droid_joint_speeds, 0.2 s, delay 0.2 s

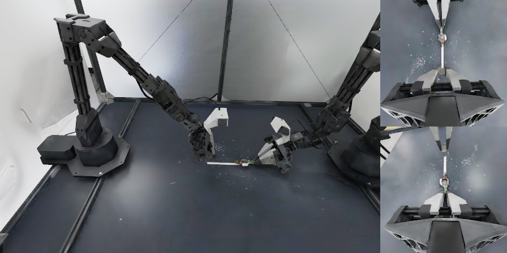R joints -8 17 62 -12 -47 9, 7 -107 12, -7 83 -56, 99 1 -10, 5. L joints 1 7 40 5 10 -4, 6 60 47, 1 -54 -84, -100 -1 0, 16. Camera -492 120 552, 79 3 -61, 4 -100 0

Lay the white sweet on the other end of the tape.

[0.00, 0.00, 0.00, 0.00, 0.00, 0.00, 1.00, 0.02, 0.03, 0.03, -0.19, -0.08, 0.22, 1.00]
